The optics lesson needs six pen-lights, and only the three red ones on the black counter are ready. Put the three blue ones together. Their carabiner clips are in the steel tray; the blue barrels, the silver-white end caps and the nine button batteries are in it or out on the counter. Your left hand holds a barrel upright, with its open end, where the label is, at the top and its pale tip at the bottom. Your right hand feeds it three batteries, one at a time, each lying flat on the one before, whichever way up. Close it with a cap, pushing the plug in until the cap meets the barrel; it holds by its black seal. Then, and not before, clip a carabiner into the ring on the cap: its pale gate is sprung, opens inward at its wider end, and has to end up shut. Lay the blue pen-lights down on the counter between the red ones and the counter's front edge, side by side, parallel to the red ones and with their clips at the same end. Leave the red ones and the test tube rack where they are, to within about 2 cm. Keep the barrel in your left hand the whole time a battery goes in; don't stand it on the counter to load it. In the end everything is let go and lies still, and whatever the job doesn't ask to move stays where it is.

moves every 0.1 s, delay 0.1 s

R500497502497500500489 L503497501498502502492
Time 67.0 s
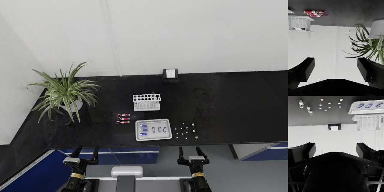C550 R558694311497526597400495498086 L413686313510512599401505509086

R500493503494500501489 L506493503495503504492
R499488507490500501484 L510488506493506507489
R499478511490501501489 L513481509491507509492
R499470519489501501484 L517477513490510509488
R499469525487501501488 L521477516489511510491
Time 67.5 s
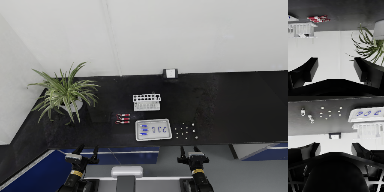C550 R558695313497540592400494500063 L416685314514522596401498515069

R498473533485501501484 L525478520488513511488
R497477539484501501489 L527479523488514512492
R497484544484501501484 L529483525489515512489
R497489546485502501488 L531485526490515511492
R497490536490501501494 L524489519492512507500
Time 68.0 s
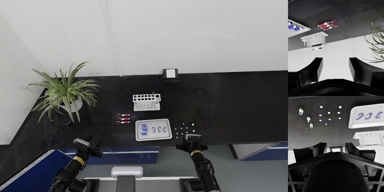C550 R557691323498560580400493502039 L425679321524540588406486532052

R497495535491501501489 L525491519493512506491
R498499538490501500489 L527493520493512506491
R498500537491501500495 L526493520494511505500
R497504537491501500500 L528494519494511504492
R497508537491502501500 L530496519494512504492
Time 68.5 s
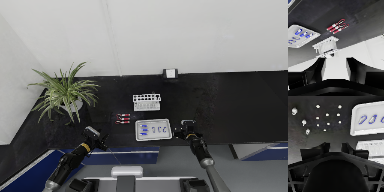C550 R556696339499577564400494505023 L435678330534555577417479551039

R496509538491502501500 L532497519494512504500
R497511536491501500500 L534499519494513504492
R497513534491501500500 L536500518494514504492
R497513531492501500500 L535500516495513503500
R497512528493501500500 L537502515494514503500
